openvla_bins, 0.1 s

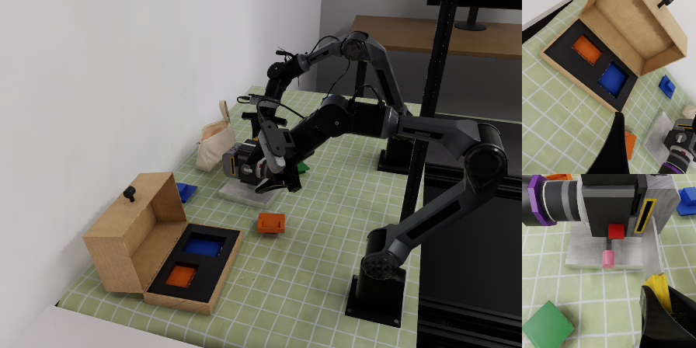R -11 -103 1422, -28 94 -21, -91 -20 37, 12. L -8 2 936, -71 49 51, -31 -86 40, 59. Camera 745, 0 -86 -52

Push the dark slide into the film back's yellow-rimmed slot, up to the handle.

128 128 128 128 128 128 0 128 128 128 128 128 128 153
